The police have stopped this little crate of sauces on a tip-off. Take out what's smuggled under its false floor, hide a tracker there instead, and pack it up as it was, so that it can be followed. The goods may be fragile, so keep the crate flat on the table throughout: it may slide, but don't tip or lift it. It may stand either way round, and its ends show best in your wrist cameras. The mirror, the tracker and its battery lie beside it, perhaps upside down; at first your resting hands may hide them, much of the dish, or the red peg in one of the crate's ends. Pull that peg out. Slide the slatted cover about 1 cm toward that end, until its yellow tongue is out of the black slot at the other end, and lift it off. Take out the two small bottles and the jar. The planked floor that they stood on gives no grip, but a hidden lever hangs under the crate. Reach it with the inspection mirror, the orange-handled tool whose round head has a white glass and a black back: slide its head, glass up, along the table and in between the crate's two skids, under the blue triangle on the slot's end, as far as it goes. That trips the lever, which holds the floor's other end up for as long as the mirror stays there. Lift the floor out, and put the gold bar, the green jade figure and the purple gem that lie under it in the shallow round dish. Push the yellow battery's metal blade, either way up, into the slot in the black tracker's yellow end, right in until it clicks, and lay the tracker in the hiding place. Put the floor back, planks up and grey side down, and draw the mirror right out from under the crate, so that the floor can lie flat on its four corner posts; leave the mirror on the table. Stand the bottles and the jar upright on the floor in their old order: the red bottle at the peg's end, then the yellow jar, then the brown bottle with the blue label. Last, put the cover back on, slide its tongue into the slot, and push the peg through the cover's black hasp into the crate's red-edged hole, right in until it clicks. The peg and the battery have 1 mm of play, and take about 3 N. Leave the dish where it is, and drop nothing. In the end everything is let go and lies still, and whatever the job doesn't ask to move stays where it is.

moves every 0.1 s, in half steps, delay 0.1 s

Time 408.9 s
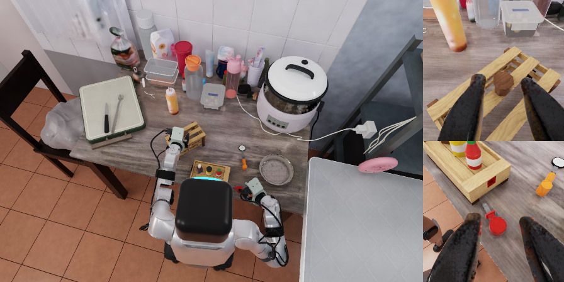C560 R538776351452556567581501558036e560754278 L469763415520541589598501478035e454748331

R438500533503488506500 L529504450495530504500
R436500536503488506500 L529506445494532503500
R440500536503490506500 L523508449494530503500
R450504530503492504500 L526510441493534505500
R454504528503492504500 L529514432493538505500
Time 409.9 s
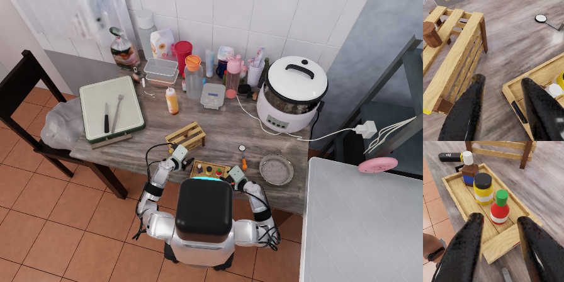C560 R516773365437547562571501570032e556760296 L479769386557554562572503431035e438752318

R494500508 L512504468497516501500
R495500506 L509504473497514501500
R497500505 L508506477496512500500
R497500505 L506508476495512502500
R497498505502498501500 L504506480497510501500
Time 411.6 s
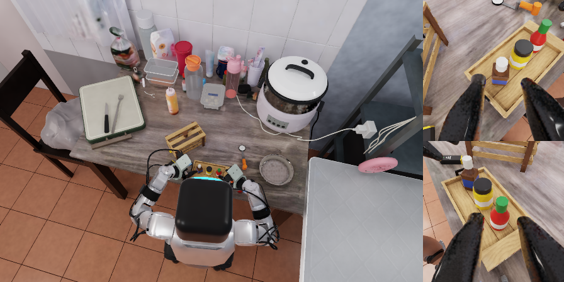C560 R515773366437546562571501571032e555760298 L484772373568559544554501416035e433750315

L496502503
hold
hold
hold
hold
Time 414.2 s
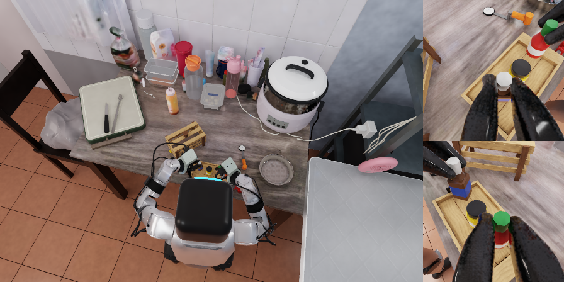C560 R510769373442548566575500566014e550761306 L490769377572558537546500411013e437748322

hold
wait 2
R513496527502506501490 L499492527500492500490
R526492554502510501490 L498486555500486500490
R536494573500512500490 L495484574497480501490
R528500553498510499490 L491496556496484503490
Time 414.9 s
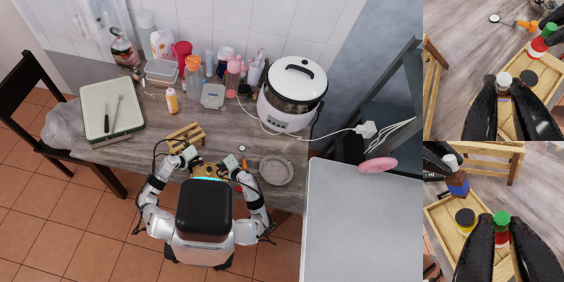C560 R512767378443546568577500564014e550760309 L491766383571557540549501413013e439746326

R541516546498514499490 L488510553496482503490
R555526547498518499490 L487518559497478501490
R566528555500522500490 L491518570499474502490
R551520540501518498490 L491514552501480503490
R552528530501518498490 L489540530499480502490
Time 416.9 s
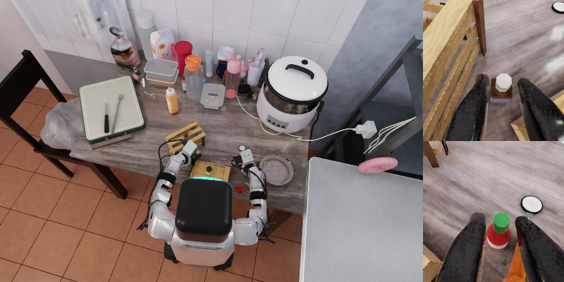C560 R535785395465546581592501539028e549759313 L487785400555558560574499433029e451749329

R509420473 L486414479
R508426477 L487422482
R499460488 L499460488
R498492495 L503494495
hold
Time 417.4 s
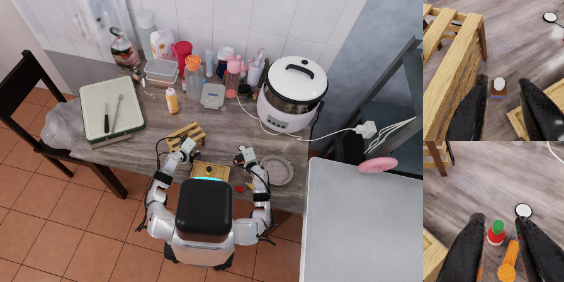C560 R536776392465547581592499540028e552758311 L485775397554559560574502432029e447748329

hold
hold
hold
hold
hold
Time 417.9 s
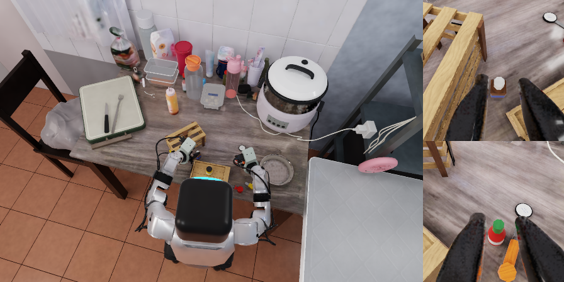C560 R536775392465547581592500540028e552758311 L485775397554559560574501433029e447748328

hold
R508514484502512501509 L509490473499504502518
R516528470506522501509 L519480447496508503518
R516528465508526502505 L525474439496510503510
R516520470513526500500 L530482434497512505500
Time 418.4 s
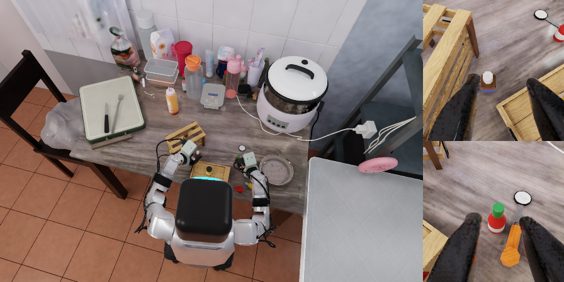C560 R538780387471547583595502532036e550761306 L487773392556560557572500430046e446749327

R518520471513526500500 L529492432497512505500
R518520471513526498500 L528498433495512504500
R513508484511516497500 L518498457496508503500
R509506487508512497500 L516506465496506503500
R507510486505512498500 L515514467498506504500
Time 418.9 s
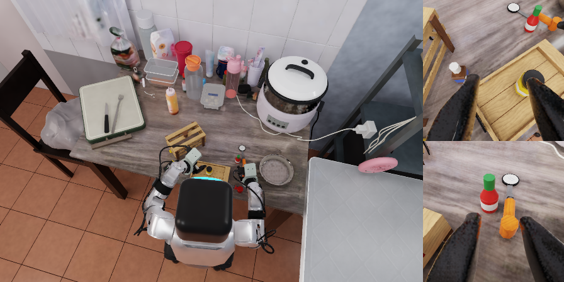C560 R541785381485541590599501516037e545766295 L492771380558563552566500425046e445752323

R507514483504512500500 L515514467498506504500
R505510487505510498500 L514510473
R504508488505508498500 L512510477497504501500
R501508489504506497500 L510510481
R500508491503506499500 L508510481
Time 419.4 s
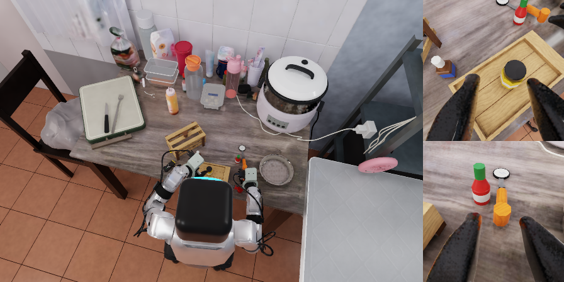C560 R544787378493538592600501507037e542767291 L494773374559564549564500423046e445754321

R498508490 L509510482499502502500
R498510490503506499500 L509510482498504504500
R497508492 L507508486
R496506495 L505506491
R495508497 L503504495
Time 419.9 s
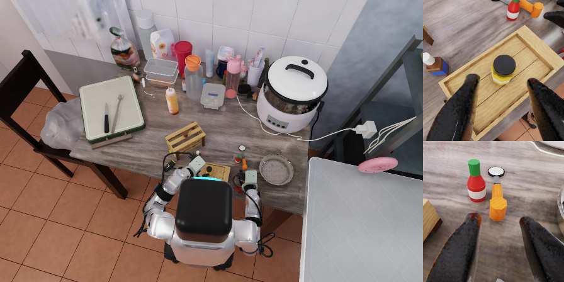C560 R545788377497536593600501503037e541768289 L496774371559565547562500422046e445755319

R493508496 L502504496
R493508496 L502504496
R493508496 L502504496
R494506499 L501504498
R496504500
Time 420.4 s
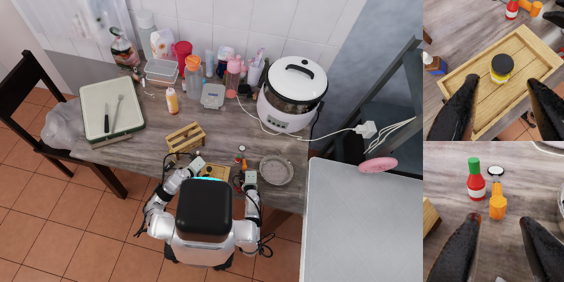C560 R544788376497536593600501503037e540768289 L496774371559565547562500422046e445755319

R496502498
R498500499
hold
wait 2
R499510527
R500520552
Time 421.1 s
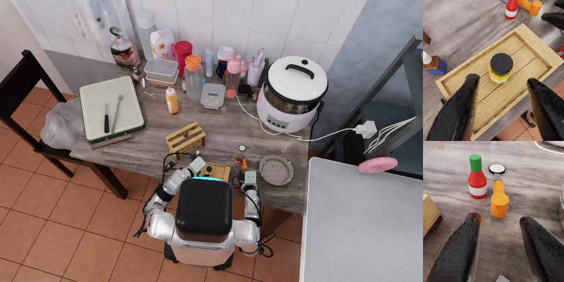C560 R544789377497537593600500503037e540768289 L496775370559566547562500422046e446755319

R502526548 L518518514500490500500
R502526530 L533536527501480498500
R501514512 L529532522500484500500
R499506506 L513522518501492503500
L506514514
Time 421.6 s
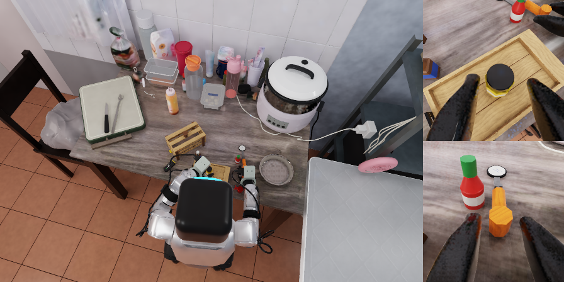C560 R544792384498537593600500503037e540767297 L501779373557565551568498427046e451757319

R498500504500500500463 L508508511502500501460
R498500504500500500463 L506502505502500501460
R500500504500500500477 L504498502503502499467
R501500503500500500481 L504498502502502501470
R499500502500500500481 L504498500502502501470
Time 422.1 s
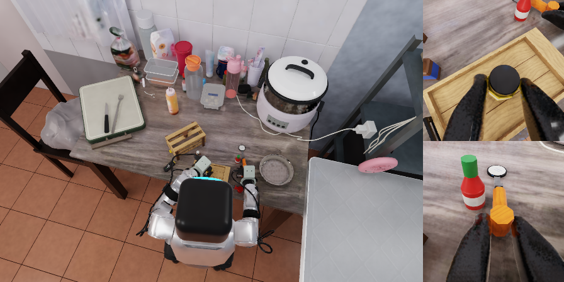C560 R544792384497537593600500503019e540767297 L501781375555565552569500428031e452757319

R500500500500500500481 L503498499500500500470
R500454500 L503466499
R500410500 L501434498
R500416500 L501442498
R502452501 L500472496
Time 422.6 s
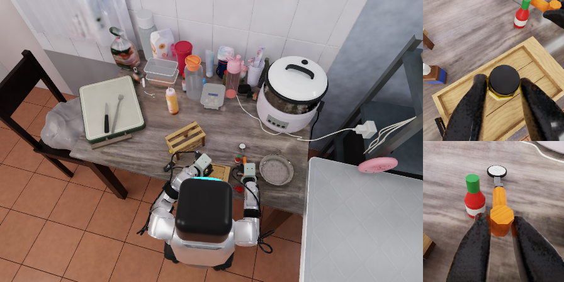C560 R544787384498538592600499503020e541767297 L501776376554566553569501428031e453756321

R500486500 L499496497
R504490502 L503496499
R504490502 L503496499
R504490502 L502496501
R502492501 L502496501
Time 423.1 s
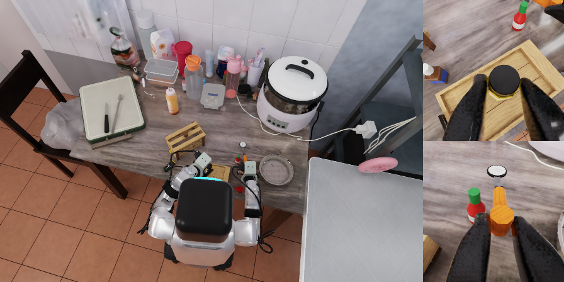C560 R544782384498538592600499503020e541767298 L501773375554566552569500428031e454755323

R502494501
hold
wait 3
L504500531500498500490
L507500560500494500490
L504506570500490500490
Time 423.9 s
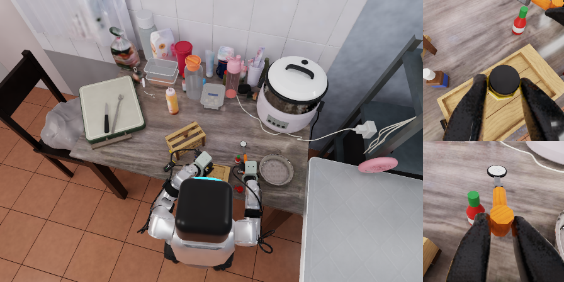C560 R544781384498537593600500503020e542767298 L502772378555565553569501428031e454754324

L500518572497488501490
L500520577497486501490
L499520574497486501490
L498546555497484501490
L498570542496482503490
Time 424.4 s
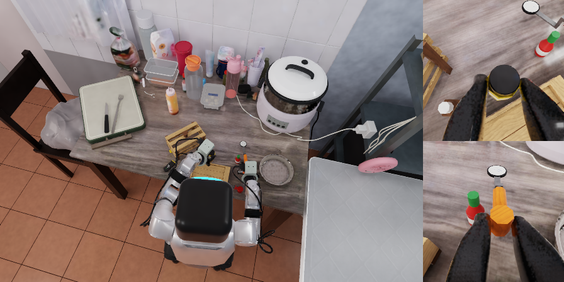C560 R544781384498537593600500503020e542767298 L504774393551565557575499434031e460748332

L499568529498484504490
L496560520501488503490
L493556512503492504490
L496542507
L495526504
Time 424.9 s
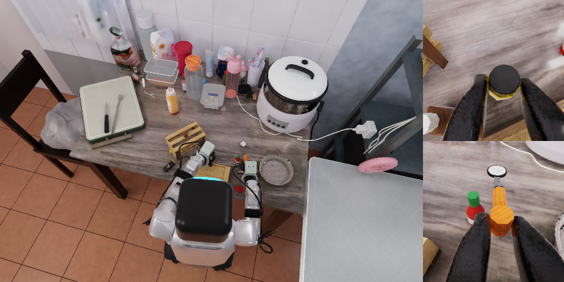C560 R544781384498537593600500503020e542767298 L504788398546566559580498441031e465747332

L498508504
hold
L501500503502502501516
L499500502502502501516
L499500502501502503513
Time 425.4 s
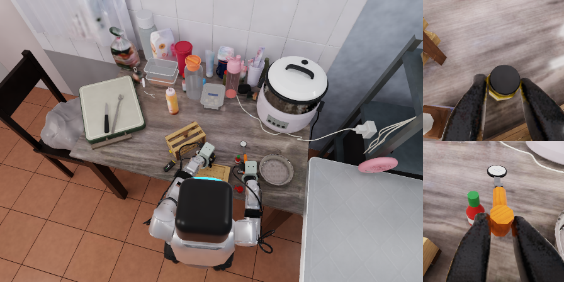C560 R544781384498537593600500503020e542767298 L504790398545566560581498441037e466747332

hold
L489456490
L482414479
L490420481
L500458487
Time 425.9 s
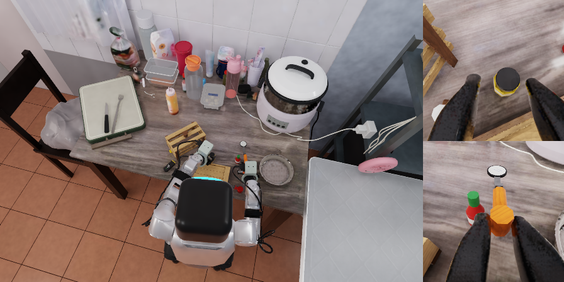C560 R544781384498537593600500503020e542767298 L502784398544566561581501441045e463748331

L501494494
hold
hold
hold
R479474509507498486490 L495484504495494484493
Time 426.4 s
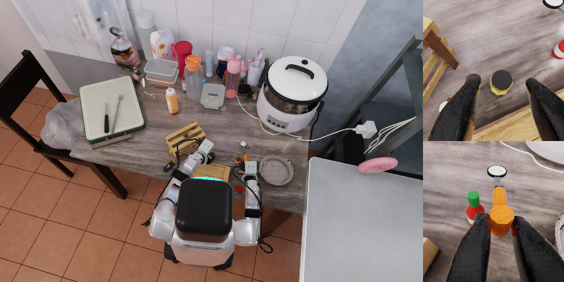C560 R544781384498537593600500503020e541767298 L502779396545566560580500440045e462748331

R461448518517496473490 L491468509489490469493
R447438524523494460490 L489456512487488459495
R442446524524496458490 L489452512486488459500
R442456524525496457490 L493446514487490457500
R440458525527496458490 L491446513485490456500
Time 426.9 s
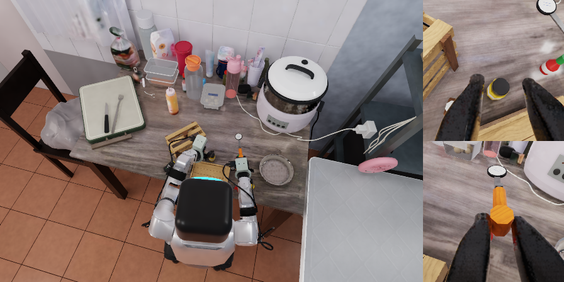C560 R537773388501527596598482504020e540767300 L500773398552561560583481447038e461747332

R441464526525496457490 L489450512485488456500
R441470526524496458490 L490454511484488458500
R441470526525494457490 L492452511485488456500
R440470523525494457490 L492452511485490456500
R440468523523496456490 L492452511485490456500
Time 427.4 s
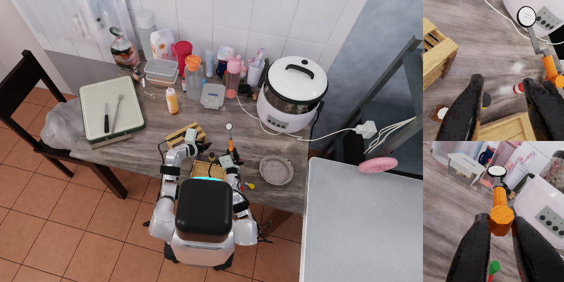C560 R524763394502505600586450500020e538766306 L497761401565547560575448459038e460744334

R440468523525496457490 L492452511484490458500
R440468523525496457490 L491450513484490458500
R440470523525496457490 L492450511485490456500
R460480515516498470490 L497468505489494469500
R464482513515498472490 L498474504491496475500
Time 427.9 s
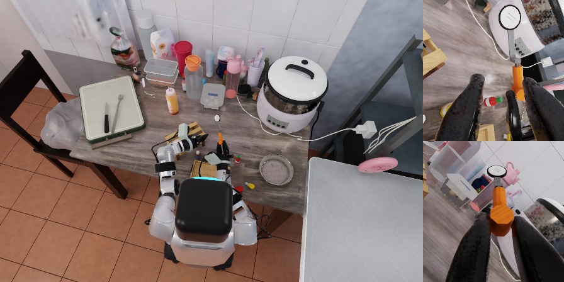C560 R514757399498488599570429493020e536763313 L495752404572533561559425471038e460741337

R468480513516500474490 L503476504493498478500
R463476514517498473490 L503472504493498478500
R475486509512500481490 L504480502496498486500
R478488507511500483490 L507488499497502492500
R480486508510500485490 L508492497
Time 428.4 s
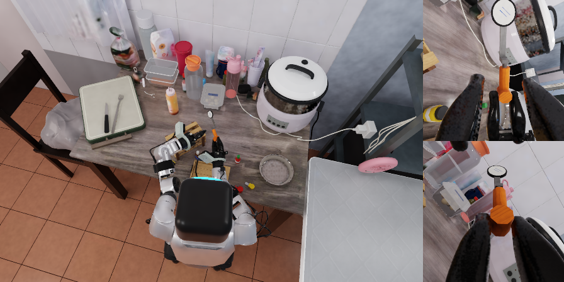C560 R507754402493479598556418487020e533761318 L493747406573526563548415479038e461740338

R478482507510498485490 L507492499500502496500
R480484508509500487490 L507490499
R481484506509500487490 L507492499
R481486506509500487490 L507492499
R481486506509500487490 L503496499499502497500
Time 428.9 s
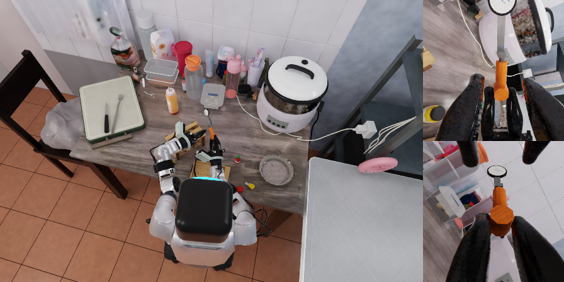C560 R504752403490475596549414483020e532759320 L494746406574524563546414479038e461740338

R486488504507500490490 L503498499
R490490502505500494490
R495490502506500497490
R497490501
R497490501
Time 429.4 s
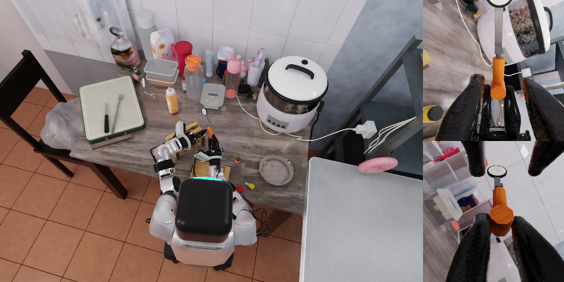C560 R502751404488473596546413481020e531758321 L494746405574524563545413479038e461739338

R496490500
R497492501
R499496502
hold
hold
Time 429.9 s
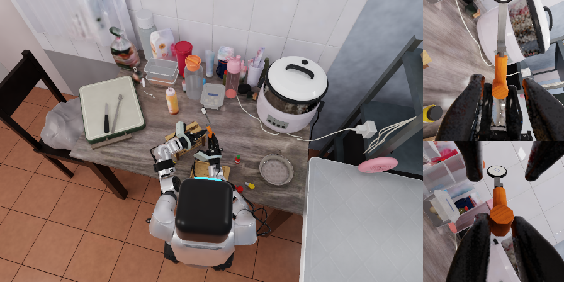C560 R502750404488472595545413479020e531758322 L494746405574524562545413479038e461739338

hold
hold
L511504510
L518506516
L521510520
L518512518
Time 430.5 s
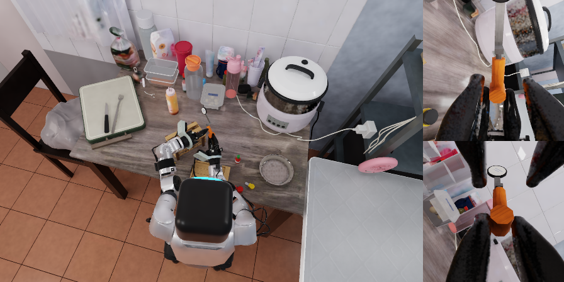C560 R502750404488471595544413479020e531758322 L497746407575523562544413479038e461738339

L512510515
L510508515500498500500
L504508509
L506506510
L508504511
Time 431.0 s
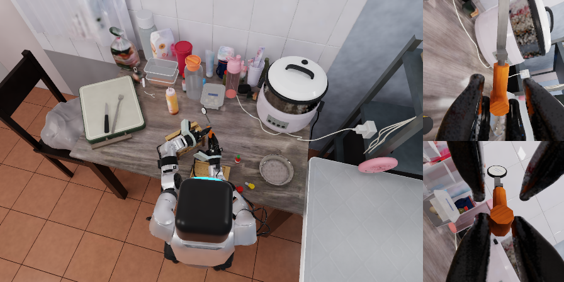C560 R502750404488471595544413479020e531758322 L500747409575523562543412480038e462736340

L510506512
L504506509501498503462
L499504506501498503462
L498502504502498501476
L498500504502500501485
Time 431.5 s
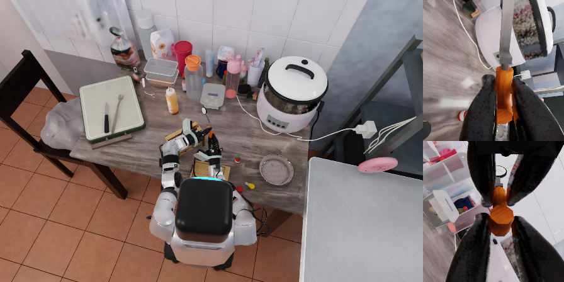C560 R502750404489471595545413479020e531758322 L501748411575523562544412480015e462733341

L498498504504500502485
L496500503502500501485
hold
hold
hold
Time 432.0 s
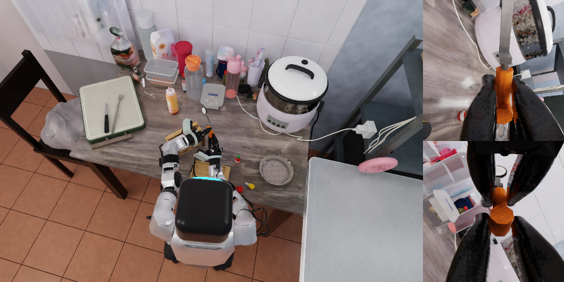C560 R502750404489471595544413479020e531758322 L501748411575523562544412480015e462733341

hold
R498500499498500499523
R499500497498500499523
R501500498500500500518
L504500497
R504512480 L504500497
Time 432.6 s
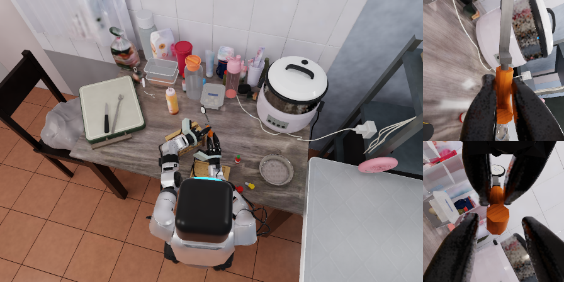C560 R501749404488471595545413479041e531759321 L501748411574523563544413480015e462733341

R508520459 L504500497
R512520439492496503500 L504500497
R517516430485492508500 L504500497
R511504449487494507500 L503498499
R511498467481490510500 L487508482502510513490
